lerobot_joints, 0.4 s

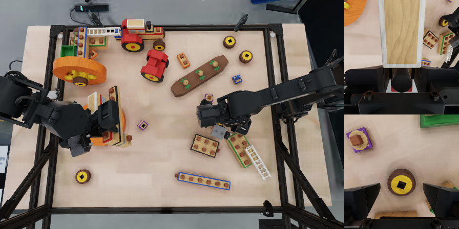R joints 10 95 51 -46 0 -55, -40 -203 33, 0 0 -100, -42 -91 0, 74. L joints -20 76 76 -58 -2 56, -107 148 250, -15 -51 -85, 29 -84 46, 31. Camera -172 -22 805, 20 0 -98, -1 -100 0
{"right_j1.pos": 10.2, "right_j2.pos": 94.5, "right_j3.pos": 50.9, "right_j4.pos": -46.1, "right_j5.pos": 0.1, "right_j6.pos": -55.5, "right_grip.pos": 93, "left_j1.pos": -19.9, "left_j2.pos": 75.6, "left_j3.pos": 76.0, "left_j4.pos": -58.0, "left_j5.pos": -1.9, "left_j6.pos": 56.1, "left_grip.pos": 39}

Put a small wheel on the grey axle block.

{"right_j1.pos": 10.2, "right_j2.pos": 95.5, "right_j3.pos": 49.8, "right_j4.pos": -44.0, "right_j5.pos": 0.1, "right_j6.pos": -55.5, "right_grip.pos": 95, "left_j1.pos": -19.9, "left_j2.pos": 75.6, "left_j3.pos": 76.0, "left_j4.pos": -58.0, "left_j5.pos": -1.9, "left_j6.pos": 56.1, "left_grip.pos": 0}
